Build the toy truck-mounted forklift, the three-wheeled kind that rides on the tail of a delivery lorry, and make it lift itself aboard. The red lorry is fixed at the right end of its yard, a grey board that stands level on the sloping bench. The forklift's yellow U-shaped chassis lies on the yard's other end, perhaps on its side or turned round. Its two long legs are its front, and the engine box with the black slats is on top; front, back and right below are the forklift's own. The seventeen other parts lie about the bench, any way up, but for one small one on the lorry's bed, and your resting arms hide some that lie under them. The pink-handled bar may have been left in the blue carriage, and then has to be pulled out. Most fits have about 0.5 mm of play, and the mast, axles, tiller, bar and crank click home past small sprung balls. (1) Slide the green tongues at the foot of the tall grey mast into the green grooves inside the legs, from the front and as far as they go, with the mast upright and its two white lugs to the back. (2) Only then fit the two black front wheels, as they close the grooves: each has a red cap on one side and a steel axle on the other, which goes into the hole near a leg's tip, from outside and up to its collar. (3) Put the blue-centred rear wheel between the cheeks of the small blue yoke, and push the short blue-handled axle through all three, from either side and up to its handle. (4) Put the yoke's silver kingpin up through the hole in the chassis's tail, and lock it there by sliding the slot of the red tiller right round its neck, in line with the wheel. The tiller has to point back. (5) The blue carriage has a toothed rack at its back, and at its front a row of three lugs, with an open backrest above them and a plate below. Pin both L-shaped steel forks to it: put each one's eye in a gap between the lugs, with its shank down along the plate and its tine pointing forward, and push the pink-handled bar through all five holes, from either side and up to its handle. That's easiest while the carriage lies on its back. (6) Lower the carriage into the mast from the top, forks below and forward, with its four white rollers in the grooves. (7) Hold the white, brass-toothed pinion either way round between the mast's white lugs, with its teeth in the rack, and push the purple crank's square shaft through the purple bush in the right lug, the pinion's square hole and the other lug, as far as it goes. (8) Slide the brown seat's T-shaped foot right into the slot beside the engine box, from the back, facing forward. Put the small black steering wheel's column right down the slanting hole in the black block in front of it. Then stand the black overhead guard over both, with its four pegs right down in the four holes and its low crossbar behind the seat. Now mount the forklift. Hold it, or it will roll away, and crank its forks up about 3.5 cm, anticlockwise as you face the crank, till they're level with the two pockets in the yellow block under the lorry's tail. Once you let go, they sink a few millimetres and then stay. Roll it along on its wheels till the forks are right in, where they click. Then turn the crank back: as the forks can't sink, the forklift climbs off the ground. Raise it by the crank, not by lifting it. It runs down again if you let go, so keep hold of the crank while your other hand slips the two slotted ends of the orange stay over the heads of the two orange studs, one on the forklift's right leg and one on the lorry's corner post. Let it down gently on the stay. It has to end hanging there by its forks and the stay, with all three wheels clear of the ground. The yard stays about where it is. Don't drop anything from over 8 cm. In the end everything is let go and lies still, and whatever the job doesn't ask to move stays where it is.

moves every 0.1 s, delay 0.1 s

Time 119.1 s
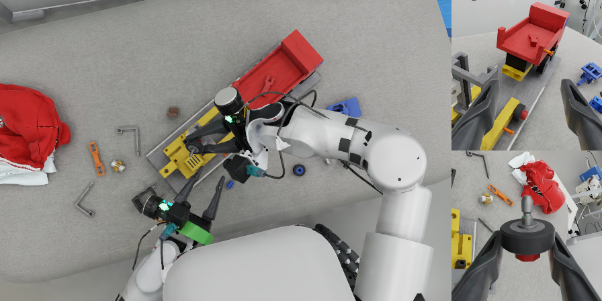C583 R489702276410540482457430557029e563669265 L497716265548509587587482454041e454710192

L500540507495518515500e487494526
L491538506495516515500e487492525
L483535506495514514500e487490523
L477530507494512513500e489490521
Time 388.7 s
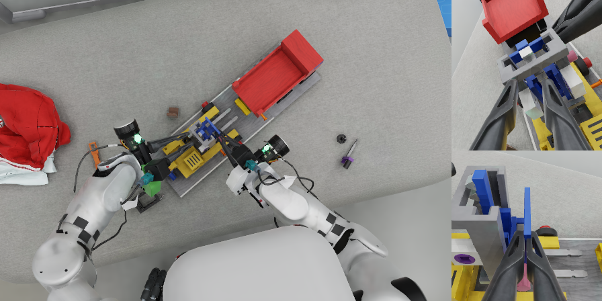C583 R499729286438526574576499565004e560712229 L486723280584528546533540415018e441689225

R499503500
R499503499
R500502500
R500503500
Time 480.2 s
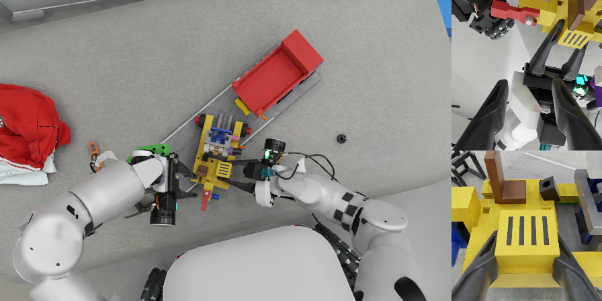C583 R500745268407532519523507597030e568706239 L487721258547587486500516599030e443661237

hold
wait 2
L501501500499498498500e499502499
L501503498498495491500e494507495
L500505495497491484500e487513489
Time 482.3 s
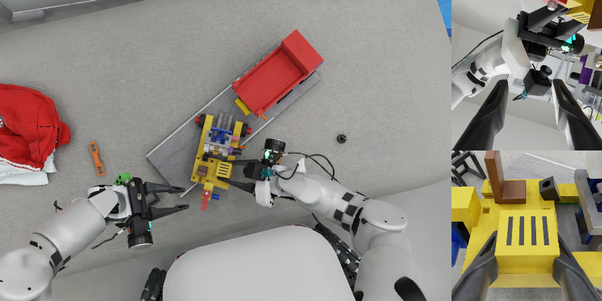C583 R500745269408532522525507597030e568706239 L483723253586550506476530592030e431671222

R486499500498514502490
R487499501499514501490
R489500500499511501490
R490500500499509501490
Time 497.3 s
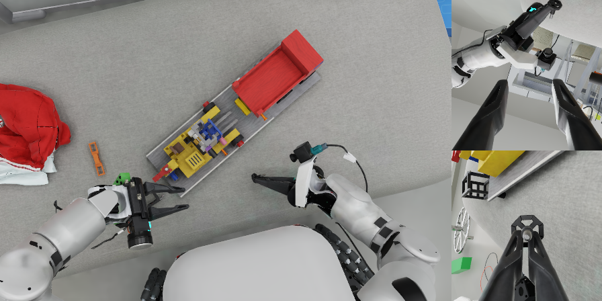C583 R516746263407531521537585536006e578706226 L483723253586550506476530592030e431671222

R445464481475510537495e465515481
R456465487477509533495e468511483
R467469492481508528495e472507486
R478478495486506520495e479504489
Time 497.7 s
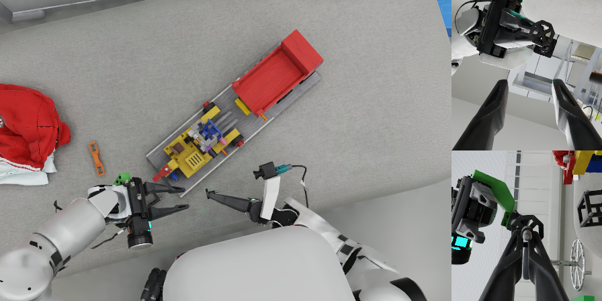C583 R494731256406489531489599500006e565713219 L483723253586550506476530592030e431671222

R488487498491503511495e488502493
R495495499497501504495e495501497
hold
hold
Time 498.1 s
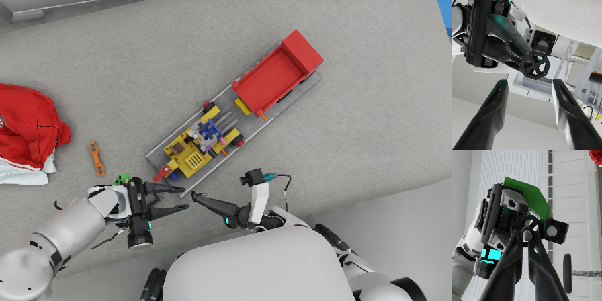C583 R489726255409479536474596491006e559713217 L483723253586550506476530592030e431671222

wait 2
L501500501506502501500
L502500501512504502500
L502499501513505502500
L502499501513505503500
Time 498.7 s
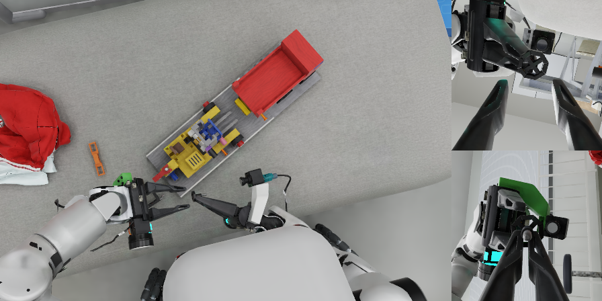C583 R489726255409479537474596491006e559713216 L484723253586551509479518596030e431672222

L503500501508502502500
L503501500503501500500
L503502500
L503502501
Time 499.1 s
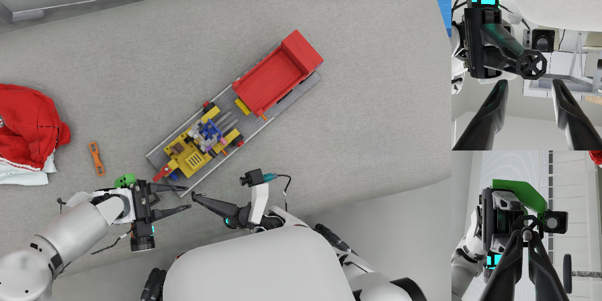C583 R489726255409479537474596491006e559713216 L485724253585552511483508598030e431672222

L503501501501500500500e503497506
L503501501502500500500e503496506
L503500501
L503501500502501500500
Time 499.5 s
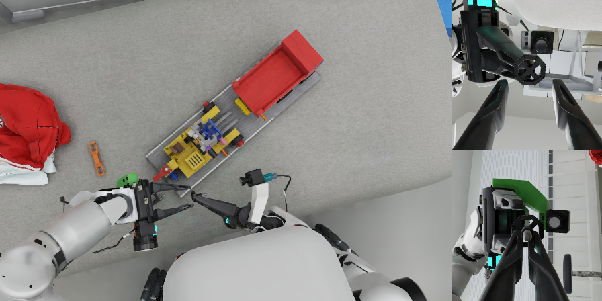C583 R489726255409479537474596491006e559713216 L486724254585552512482506598030e432671224

L504501500
L504502500
L503502500501501500500
L503501501
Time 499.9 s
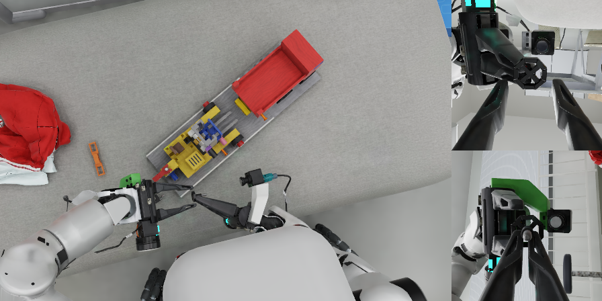C583 R489726255409479537474596491006e559713216 L487725254585552512483504599030e432672224

L503501501
L503502500
L503502500
L502501500
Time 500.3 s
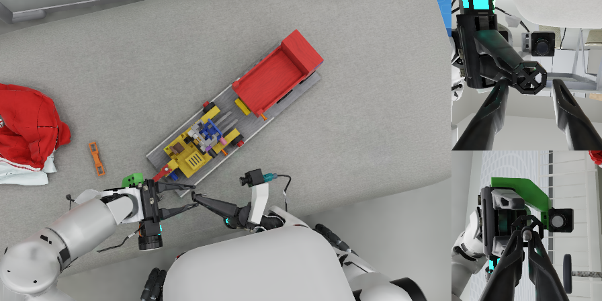C583 R489726255409479537474596491006e559713216 L488725254585551512484504599030e433672225

L502501501
L503502501
L502502500
hold
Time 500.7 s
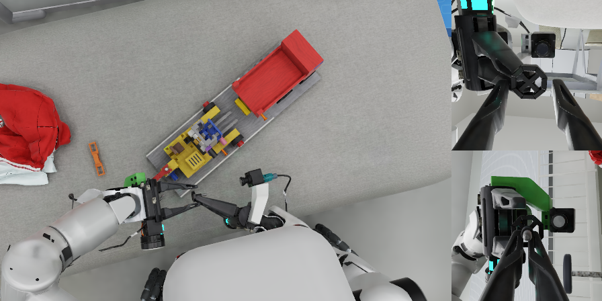C583 R489726255409479537474596491006e559713216 L489726254585551512484504599030e433673225

hold
hold
hold
L501500500500500501470
L501500500500500501470
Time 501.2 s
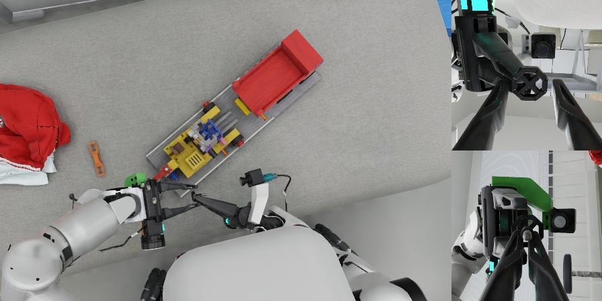C583 R489726255409479537474596491006e559713216 L489726254585552512484504599024e434673225

L500499501501500500483
L500499501501500500483
L500499501500500500483
hold
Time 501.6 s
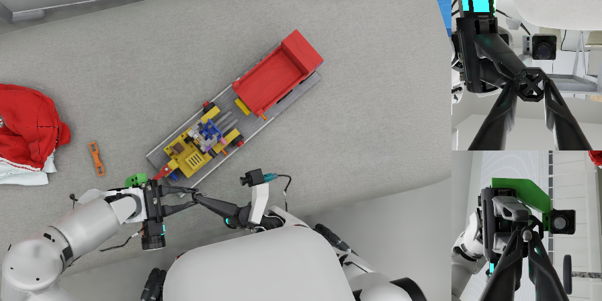C583 R489726255409479537474596491006e559713216 L489726254585552512484504599019e434673226

hold
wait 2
R500500500500500500515
R500500500500500500515
R500501500500500500511
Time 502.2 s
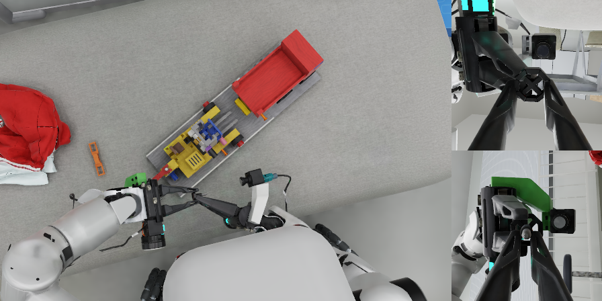C583 R489726255409479537474596491013e559713216 L489726254585552512484504599019e434673226

hold
hold
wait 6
R506501498e506500498
R517504494e515498494
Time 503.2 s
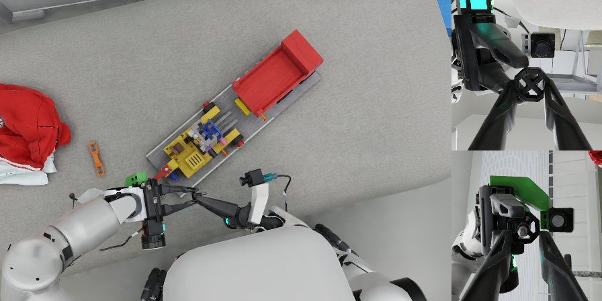C583 R490726255409479537474596491019e560713216 L489726254585552512484504599019e434673226

R520505491e517498493
R511503495e510498496
R503501498
hold
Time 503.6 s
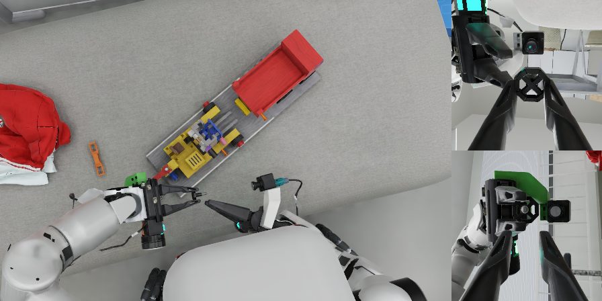C583 R495728253410479537474596491019e564713215 L489726254585552512484504599019e433672225

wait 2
L500487501e496493496
L500463501e490481489
L499457501e489478487
L499477501e494488492
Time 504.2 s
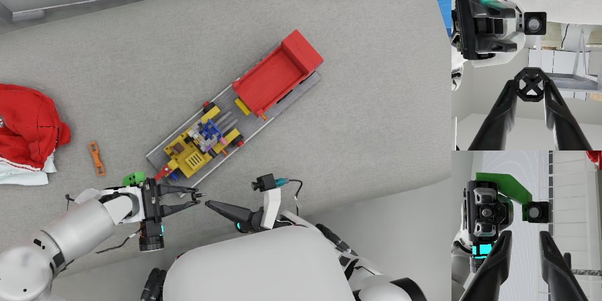C583 R495728253409479537474596491019e564713215 L489715254585552511484505599019e431668223

L500494501
hold
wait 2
L499501502501499501490e500500500
L497507507501499505490e503502504
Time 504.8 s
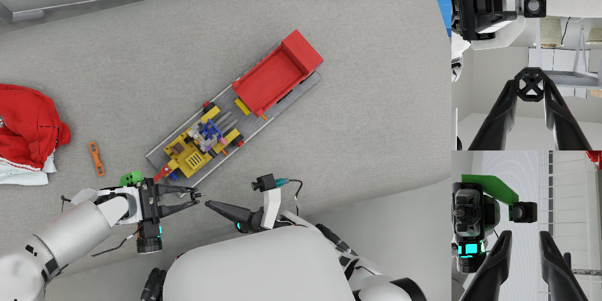C583 R495728253409479537474596491019e564713215 L489714254584552512484504599019e431667222

L495515514500498511490e506504510
L495522519500497516490e510506515
L493525524500496519490e513507518
L492526527499495521490e516509519
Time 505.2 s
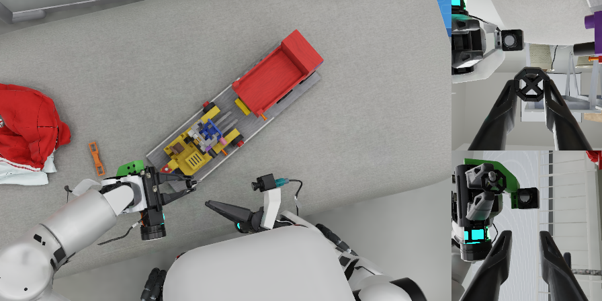C583 R495728253409479537474596491019e564713215 L486722263569570516479499598019e435669227

L493525528499494523490e519510520
L494523526498492523490e522511519
L494520524497491522490e523511518
L496517520496491520490e524511516
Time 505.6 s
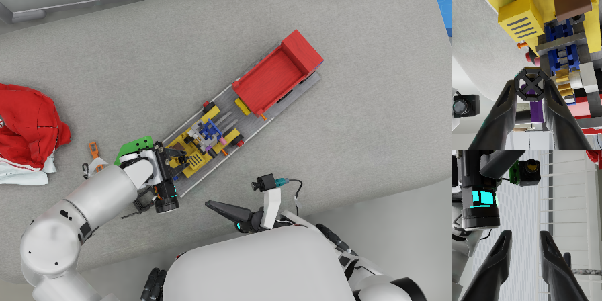C583 R495728253409479537474596491019e564713215 L482731273543588520470493595019e442672234

L498514516496491519490e525511514
L500511511495492517490e524511512
L502508507494492514490e522509509
L502506504495493511490e518507507
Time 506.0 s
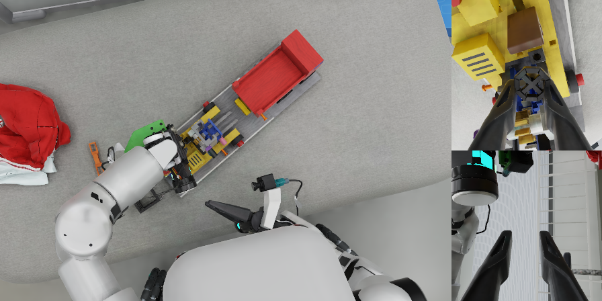C583 R495728253409479537474596491019e564713215 L481737280511598516459490591019e452676240

L502505501496495507490e513505504
L502503500498497504490e508504502
Le503502501
hold
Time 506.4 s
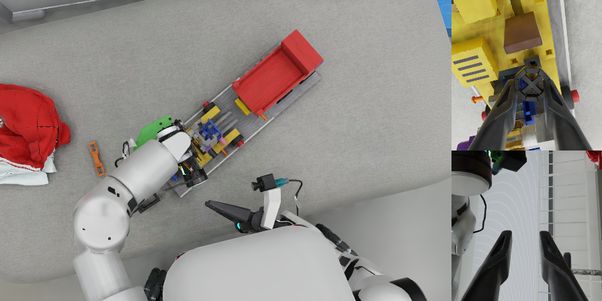C583 R495728253409479537474596491019e564713215 L481738280503599513455490589019e456678242

hold
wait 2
R499501501500500499500e500500501
R498503503500501496500e501500502
R497506506501503492500e502500505
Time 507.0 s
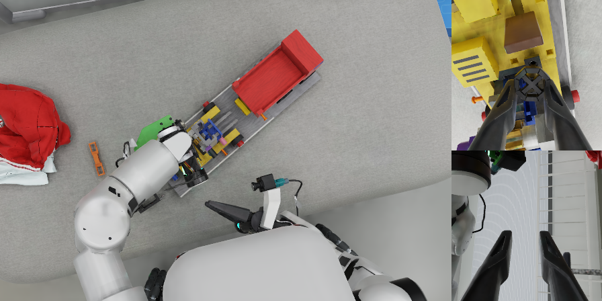C583 R495728253409481537477597491019e564713215 L481738280503599513455489589019e457678242

R497507508502505488500e503499507
R498508511504507486500e503499508
R500508514507509485500e503499509
R503506516509510483500e504499511
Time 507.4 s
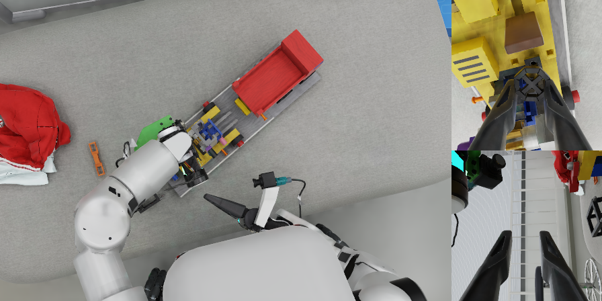C583 R494732257411495545493600497019e565713218 L481738280503599513455489589019e457678242

R506503517512512483500e504498511
R508499517514513484500e504498511
R509495517516513486500e503498511
R510491516517513488500e503498510
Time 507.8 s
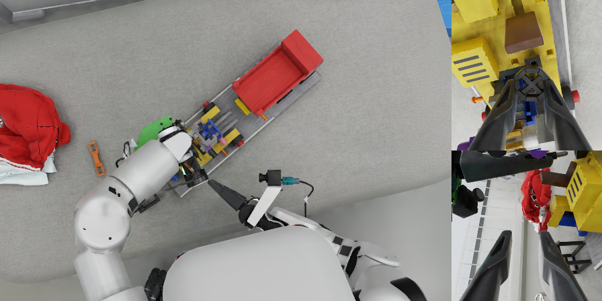C583 R497732264421507561519597514019e567712222 L481738280503599513455489589019e457678242

R510489514516512491500e503498509
R509488511514510493500e502498508
R507490508511508495500e502498506
R504493504507504497500e501499503
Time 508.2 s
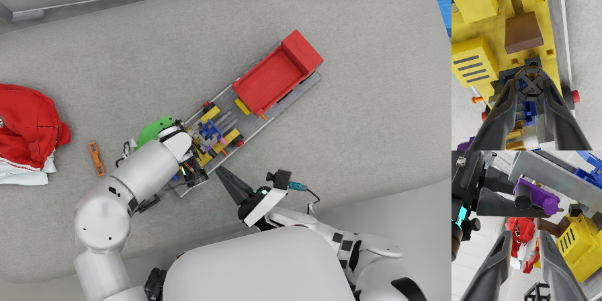C583 R501728269433501575535589530019e568711225 L481738280503599513455489589019e457678242

R502497502503501499500e501500501
hold
hold
hold
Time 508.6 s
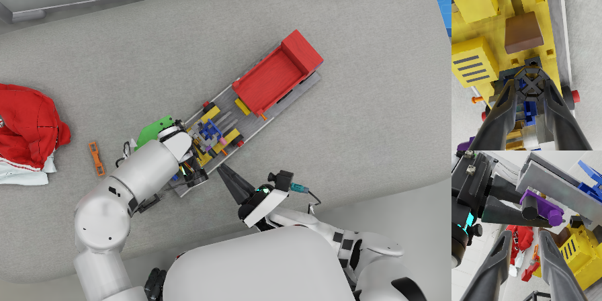C583 R502727269435499576537587533019e568711226 L481738280503599513455489589019e457678242

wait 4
L500501500
L499502501500500499490
L499502502
L500502501
L501503500
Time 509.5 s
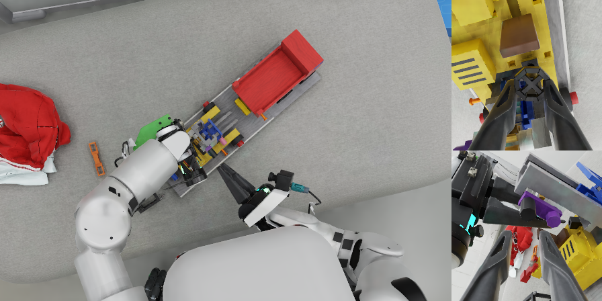C583 R502727270435499576537587533019e568711226 L481738281504599513455490589019e457679242

L501502500
L501502501
L501503501
L501502500
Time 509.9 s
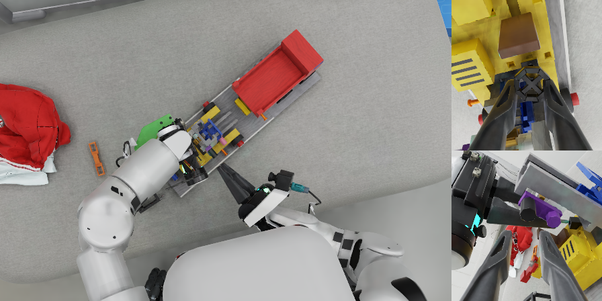C583 R502727270435499576537587533019e568711226 L481739281504599513455490589019e458679242

L501502500
L501503501
L501502500
L501502500
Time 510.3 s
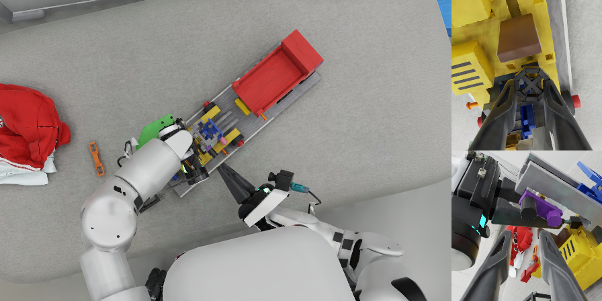C583 R502727270435499576537587533019e568711226 L482740281504599513455490589019e459680242

L500503500
L500502500
L501502500
L501502501
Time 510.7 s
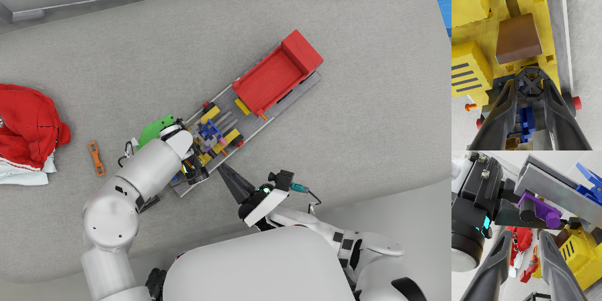C583 R502727270435499576537587533019e568711226 L482741281504599513455490589019e459680242

L501502500
L501502500
L501503501
L501503501
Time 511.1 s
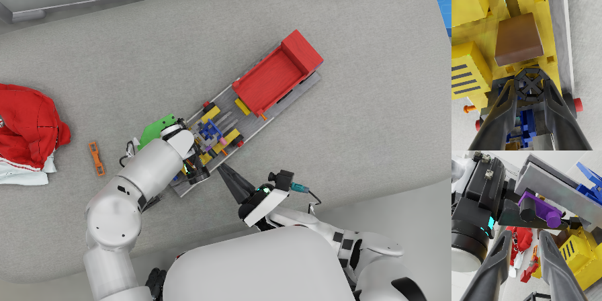C583 R502727270435499576537587533019e568711226 L482742282504599513455490589019e460681242

L500502500
L500500500
hold
hold
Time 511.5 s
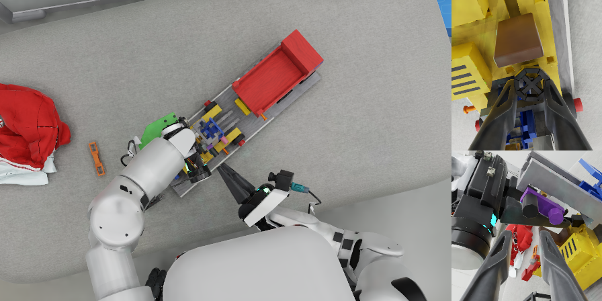C583 R502727270435499576537587533019e568711226 L483742282504599514455490589019e461681242

hold
L500500500500500500524
L500500500500500500524
L500496499500500500518
L499493499
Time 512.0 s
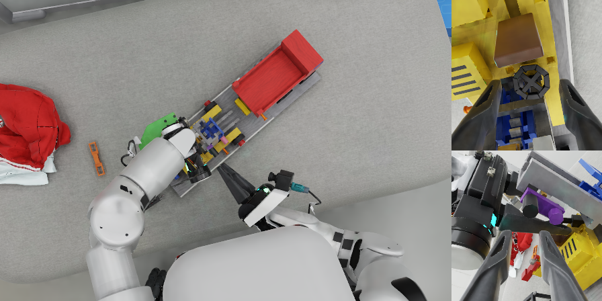C583 R502727270435499576537587533019e568711226 L483742282504599513455490589040e461681242

L498485500
L499480499
L499486500
L499495501
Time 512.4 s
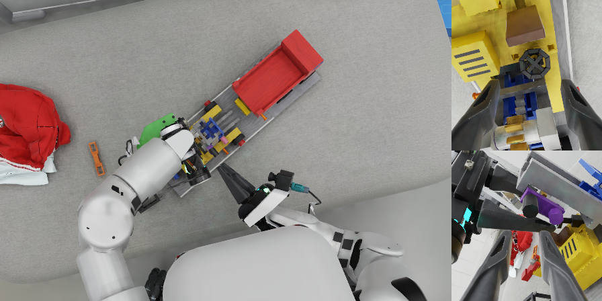C583 R502727270435499576537587533019e568711226 L483737281504599513456490589041e458678242

hold
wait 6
L498499500e497499499
L494498497501500499500e491498497
L488497494502499498500e483496494
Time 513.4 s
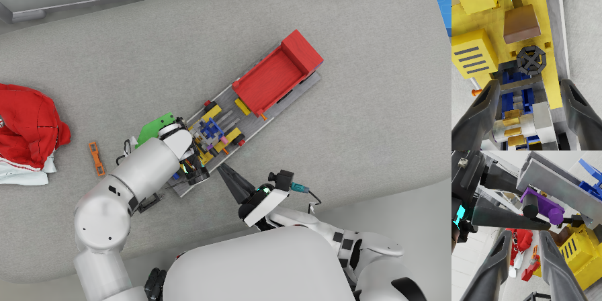C583 R502727270435499576537587533019e568711226 L482736281504599514455490589041e456677242

L484495491503499497500e476494490
L481493487504499496500e472492487
L481492483504498495500e470490483
L482490480504498495500e471490480
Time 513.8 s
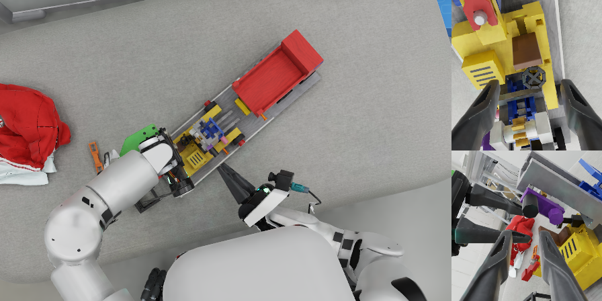C583 R502727270435499576537587533019e568711226 L476733276510598518453488588041e446674237

L485488479505499495500e473491478
L488488480505498495500e477491478
L492489482504498495500e482492480
L495491486503499496500e487494484
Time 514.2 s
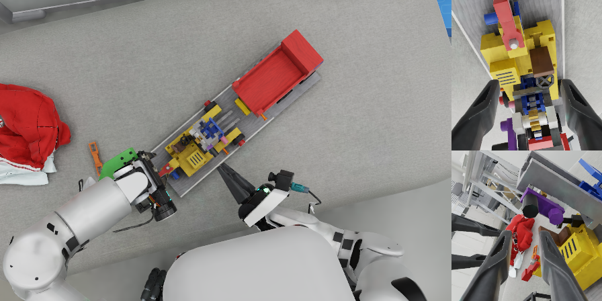C583 R502727270435499576537587533020e568711226 L470728267517595525450486585041e436671229

L497495492502500497500e492497490
L499498497e497499496
hold
hold
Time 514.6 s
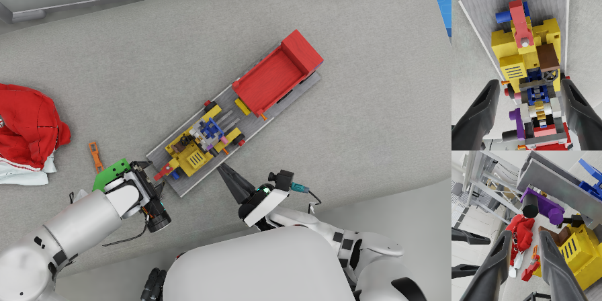C583 R502727270435499576537587533020e568711226 L469726264520594528449486585041e432669225

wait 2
L498502500e499501499
L495507498501499498500e498503496
L492514496502498496500e496506492
L488520493503497495500e494508488
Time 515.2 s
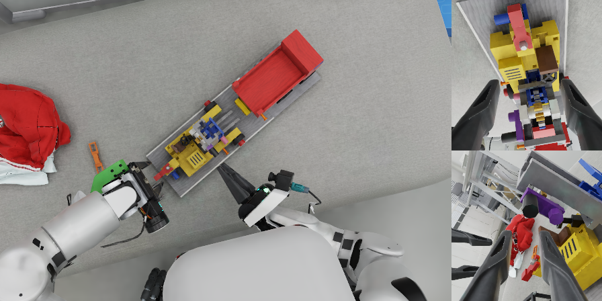C583 R502727270435499576537587533020e568711226 L468728264522593530448485584041e432670223

L485523488504498494500e493508485
L483525484504499494500e493508483
L482525480503499494500e493508482
L483523475502500494500e494507482
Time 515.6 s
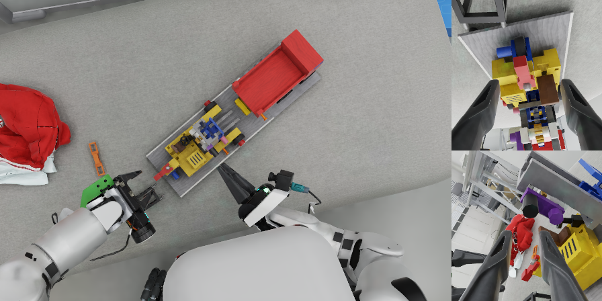C583 R502727270435499576537587533020e568711226 L461738259531587537445484582041e429673217

L486520473501501494500e495505483
L488516475500501495500e496504485
L491512479500501496500e497503488
L495507486e498501493
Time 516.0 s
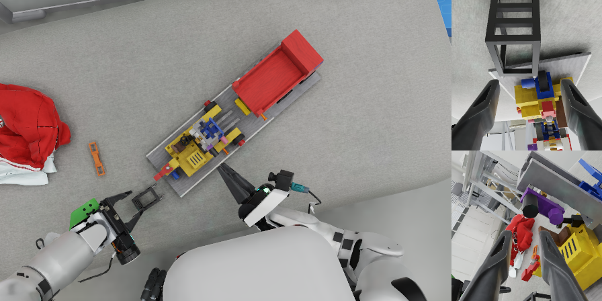C583 R502727270435499576537587533020e568711226 L456745249539584539446487583041e427675211

L498503494e499501498
L500501498
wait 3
L500508500e502505503
L500519500e506513507
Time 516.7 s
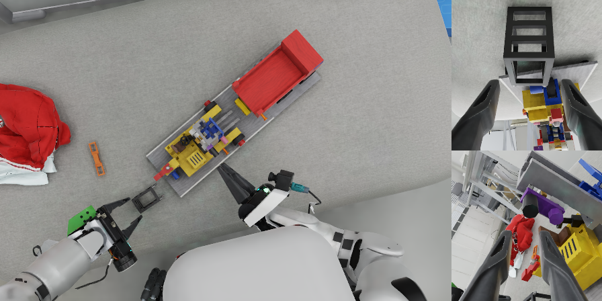C583 R502727270435499576537587533020e568711226 L455746248539584538445487583041e427676210

L501521499e507515507
L501511499e504508504
L501503500
hold
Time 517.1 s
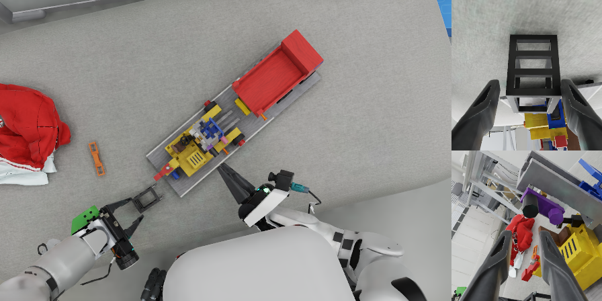C583 R502727270435499576537587533020e568711226 L455752247539584538445487583041e428679212

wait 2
L501501501
L501502502501500499500
L501502502502500498500
L501502502
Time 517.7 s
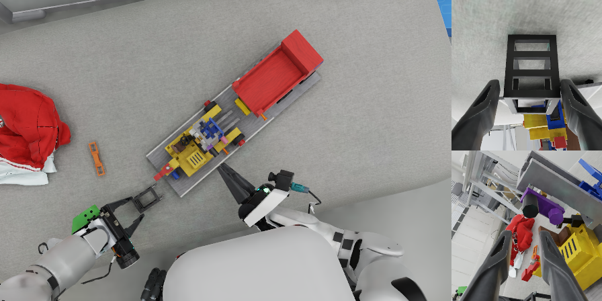C583 R502727270435499576537587533020e568711226 L456752248540583539445487583041e429680212

L501502502
L502502501
L502503500
L502503501e503499509
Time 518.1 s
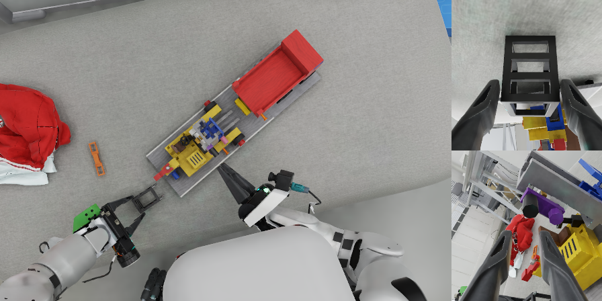C583 R502727270435499576537587533020e568711226 L456753249540583540445487583041e429681213

L502503501e503499509
L501501503
L501502502
L501503502
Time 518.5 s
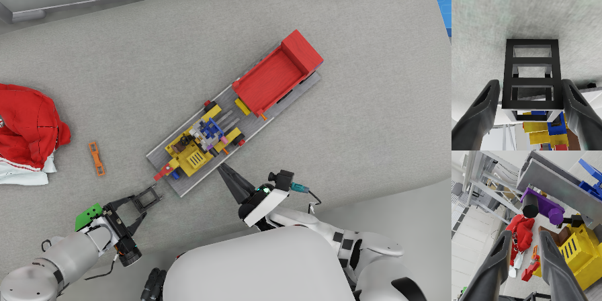C583 R502727270435499576537587533020e568711226 L457754249540583540445487583041e430681215

L502503501
L502502501500500499500
L501503502
L502503501
